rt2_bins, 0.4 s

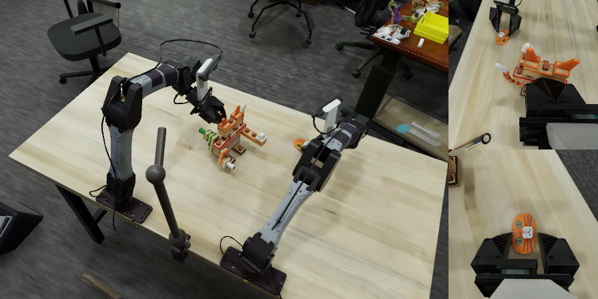R 543 -235 30, 24 67 -70, 93 -36 -3, 61. L 379 55 172, 4 -84 -54, -100 -5 0, 0. Camera -382 -345 1064, 56 29 -78, 47 -88 0

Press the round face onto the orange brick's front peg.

0 129 132 118 128 129 128 90 128 128 128 128 128 128 255
